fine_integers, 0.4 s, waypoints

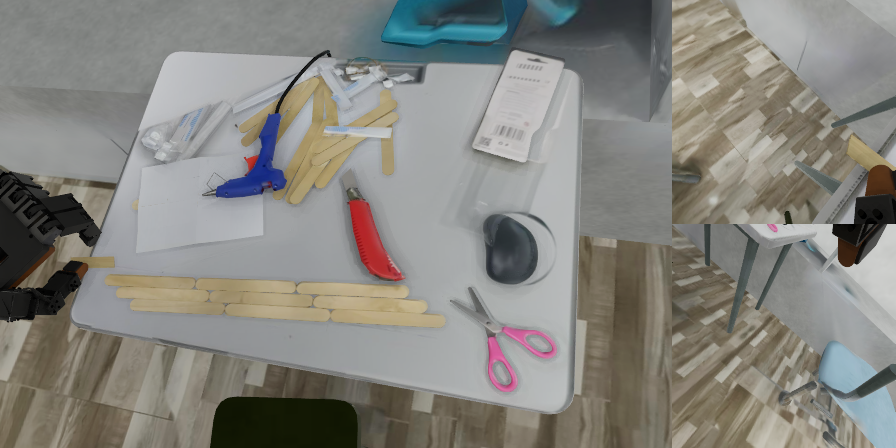R 335 -560 118, 79 -1 -61, 3 100 1, 150, tips -94 -46 167, -184 -207 116, -161 -231 111, -38 -91 42, -19 -109 35. L 613 363 22, 19 -1 -98, 98 0 19, 35, tips -97 79 145, -93 112 148, -70 130 147, -37 91 42, -18 109 35. Camera 435 -242 727, 34 28 -90, 21 -95 -22
33466,-56028,11809,333,22245,-39,15000,-9397,-4594,16698,-18367,-20658,11578,-16052,-23091,11100,-3761,-9052,4174,-1918,-10917,3462,61269,36253,2175,21229,21176,1914,3515,-9707,7864,14454,-9350,11178,14754,-6971,12953,14664,-3695,9054,4245,-1844,10905,3518

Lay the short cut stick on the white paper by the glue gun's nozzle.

33466,-56028,11809,333,22245,-39,15000,-9396,-4562,16711,-18353,-20647,11595,-15996,-23048,11172,-3769,-9056,4156,-1939,-10931,3426,61027,36865,2188,20839,21515,1533,4561,-9700,7706,14617,-9833,11853,15000,-7501,13735,14901,-3726,9074,4189,-1834,10904,3546
